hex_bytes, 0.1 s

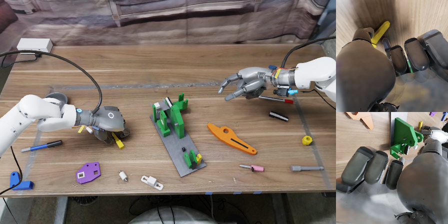R 189 679 534, -74 49 -45, 14 -55 -82, 57, tips -49 -128 237, -47 -198 238, -14 -141 137, 7 -140 130, 21 -146 122. L -192 866 481, -10 98 14, 82 0 58, 25, tips -58 153 218, -59 187 219, -25 149 131, -6 151 126, 10 156 118. Camera 877, 0 82 57, 100 0 0

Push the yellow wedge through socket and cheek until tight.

8008008008008008006168008008008008008008008008008008008008008008007FF80080B800800800FFF800800800800800800800800800800800800800800800
